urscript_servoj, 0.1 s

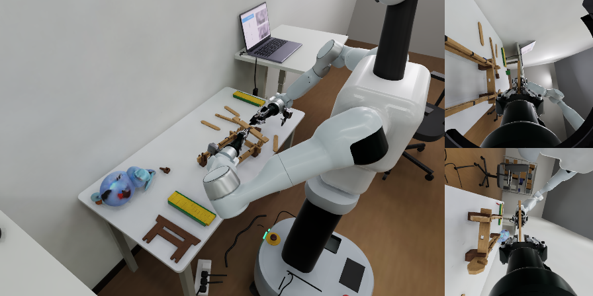R joints 7 44 -101 59 -51 24 83, 462 -150 179, 18 98 8, -16 -5 99, 24. L joints 4 -52 70 -80 -127 21 38, 442 -93 178, 8 -99 -7, -17 -9 98, 10. Camera -2 800 962, 41 -62 -67, -84 -55 0
servoj([0.1202, 0.7598, -1.7552, 1.0375, -0.8931, 0.4217, 1.4557]) # right
rq_move(183) # right
servoj([0.0733, -0.9044, 1.2296, -1.3989, -2.2113, 0.3625, 0.6582]) # left
rq_move(225) # left

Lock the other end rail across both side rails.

servoj([0.0817, 0.7343, -1.6829, 1.0240, -0.9459, 0.4471, 1.4545]) # right
rq_move(181) # right
rq_move(255) # left
